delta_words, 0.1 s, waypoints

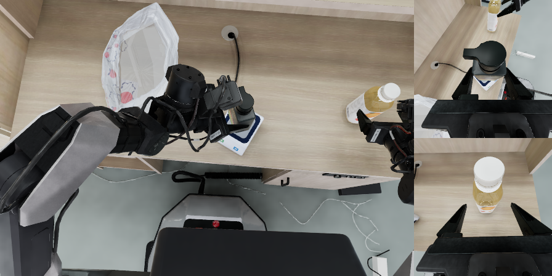R 428 711 230, 3 57 82, 100 0 -3, 94. L 69 631 210, 80 55 24, 29 1 -96, 60. Camera 837, 0 97 23, 100 0 0

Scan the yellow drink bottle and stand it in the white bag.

R left 1 down 29 away 30 tipaway 0 close 7 L near 1 cw 1 close 41
